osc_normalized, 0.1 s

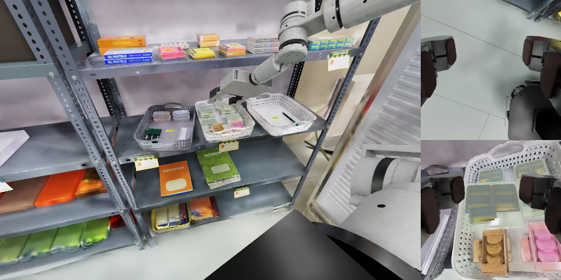R 696 -512 160, 78 -9 -62, -35 -89 -31, 77. L 450 435 -68, 28 -2 -96, 1 -100 3, 102. Base. Head -33 38. Camera 46 -33 545, 67 -42 -61, -54 -84 -1

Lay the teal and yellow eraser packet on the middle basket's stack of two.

[0.023, 0.009, -0.028, 0.000, 0.000, 0.000, -0.51, 0.000, 0.000, 0.000, 0.000, 0.000, 0.000, -1.00, 0.000, 0.000, 0.000, 0.000, 0.000]
